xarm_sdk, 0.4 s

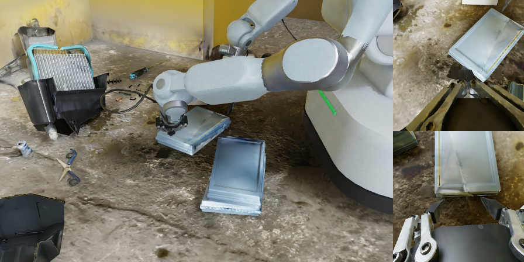R 317 -280 32, 28 38 -88, 80 -60 0, 87. L 481 -66 73, 8 -59 -80, -99 -13 0, 0. Camera 424 926 691, -2 -85 -52, -100 3 0
right.set_servo_cartesian([316.7, -280.0, 32.0, -180.0, -28.3, 53.1])
right.set_gripper_position(726)
left.set_servo_cartesian([481.0, -66.4, 72.6, 179.9, -36.7, -82.6])
left.set_gripper_position(0)

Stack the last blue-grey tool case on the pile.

right.set_servo_cartesian([323.9, -286.2, 19.5, -180.1, -28.2, 53.2])
right.set_gripper_position(717)
left.set_servo_cartesian([485.0, -65.6, 25.9, 179.9, -35.9, -82.3])
